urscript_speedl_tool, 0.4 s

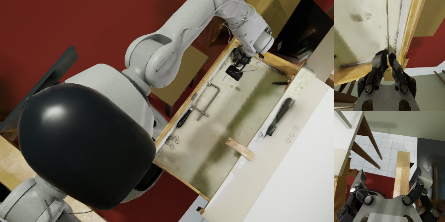R 26 1069 -361, 72 57 -40, -47 -2 -88, 120. L 322 1272 526, -10 99 5, -82 -11 57, 3. Camera 1371, 0 98 22, 100 0 0

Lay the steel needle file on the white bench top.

speedl(in_tool([0.000, 0.000, 0.000, 0.00, 0.00, 0.00]), a=5) # right
rq_move(0) # right
speedl(in_tool([0.046, -0.132, -0.240, 0.37, -0.02, -0.21]), a=5) # left
rq_move(255) # left
